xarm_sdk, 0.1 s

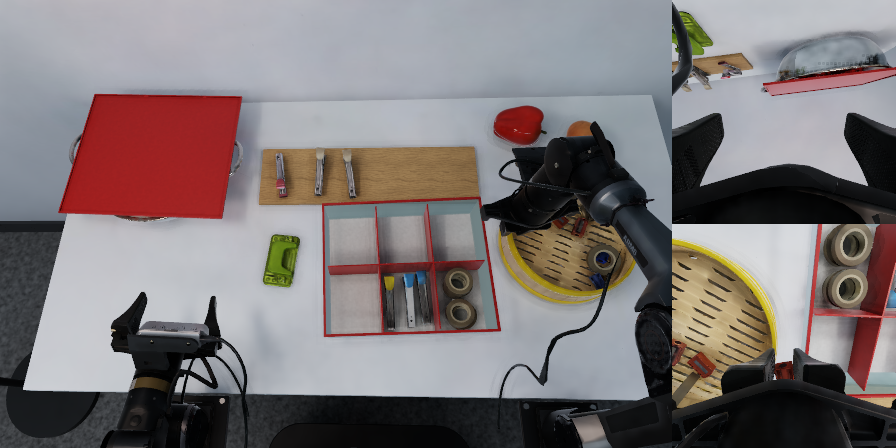R 315 -232 102, -1 8 -100, -9 99 8, 19. L 173 300 145, 93 3 -37, 2 99 12, 100. Camera 10 15 854, 38 6 -92, 2 -100 -5
right.set_servo_cartesian([314.5, -231.5, 102.2, 175.2, 0.1, -174.9])
right.set_gripper_position(159)
left.set_servo_cartesian([172.6, 299.5, 144.8, 162.1, 66.9, 162.3])
left.set_gripper_position(850)

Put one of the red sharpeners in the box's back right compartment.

right.set_servo_cartesian([299.7, -160.8, 99.5, 171.7, -0.4, -176.8])
right.set_gripper_position(0)
left.set_servo_cartesian([172.7, 299.3, 145.0, 162.3, 67.0, 162.4])
